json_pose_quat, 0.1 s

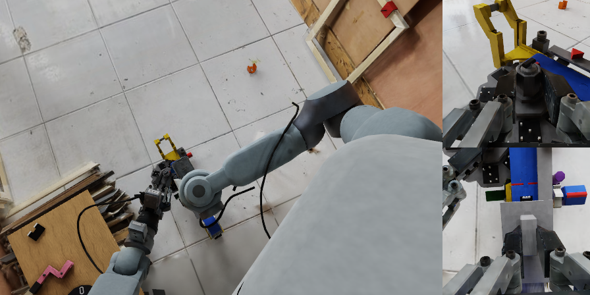R 314 -75 117, 18 -6 -98, -37 -93 -1, 14. L 422 -75 107, 37 -87 -34, -92 -39 -1, 23. Camera 124 44 1181, 19 -26 -95, -80 -60 0
{"right": {"position": [0.314, -0.075, 0.117], "rotation": [0.012, 0.977, -0.188, 0.096], "gripper": 0.014}, "left": {"position": [0.422, -0.075, 0.107], "rotation": [0.316, 0.680, -0.455, 0.480], "gripper": 0.023}}

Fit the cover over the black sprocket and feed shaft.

{"right": {"rotation": [0.010, 0.977, -0.189, 0.096], "gripper": 0.000}, "left": {"position": [0.423, -0.074, 0.105], "rotation": [0.315, 0.681, -0.455, 0.479], "gripper": 0.000}}
